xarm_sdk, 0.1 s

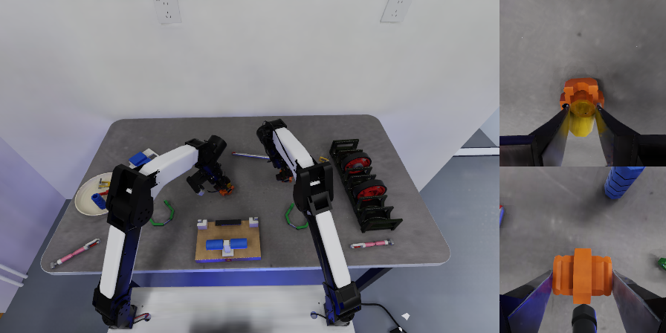R 464 -198 64, 4 -33 -94, -100 -10 0, 55. L 422 45 57, 15 -20 -97, 80 60 0, 26. Camera -126 -53 815, 64 -1 -76, -1 -100 0
right.set_servo_cartesian([463.8, -198.4, 64.3, -179.7, -19.7, -84.5])
right.set_gripper_position(531)
left.set_servo_cartesian([422.0, 45.3, 57.4, -180.0, 14.6, 127.0])
left.set_gripper_position(249)

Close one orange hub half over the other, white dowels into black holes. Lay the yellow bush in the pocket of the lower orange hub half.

right.set_servo_cartesian([463.9, -198.4, 64.3, -179.6, -19.7, -84.5])
right.set_gripper_position(137)
left.set_servo_cartesian([422.0, 45.3, 57.8, -180.0, 14.6, 127.0])
left.set_gripper_position(0)
